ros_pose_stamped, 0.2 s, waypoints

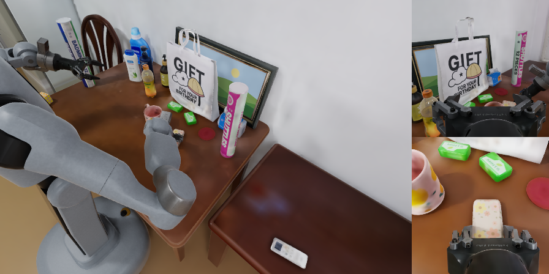R 487 -127 13, 52 25 -82, 44 -90 0, 58. L 386 213 298, 67 -70 -26, -72 -69 0, 101. Camera 13 -689 867, 52 40 -75, 65 -76 4
right_pose: {position: {x: 0.4870, y: -0.1274, z: 0.0128}, orientation: {x: -0.929, y: -0.214, z: -0.294, w: 0.065}}
right_gripper: {position: 0.0580}
left_pose: {position: {x: 0.3859, y: 0.2135, z: 0.2976}, orientation: {x: 0.730, y: -0.311, z: 0.560, w: 0.238}}
left_gripper: {position: 0.1013}

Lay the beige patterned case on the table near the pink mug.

right_pose: {position: {x: 0.4878, y: -0.1293, z: 0.0120}, orientation: {x: -0.930, y: -0.213, z: -0.293, w: 0.063}}
right_gripper: {position: 0.0168}
left_pose: {position: {x: 0.3858, y: 0.2133, z: 0.2974}, orientation: {x: 0.730, y: -0.311, z: 0.560, w: 0.238}}
left_gripper: {position: 0.1014}
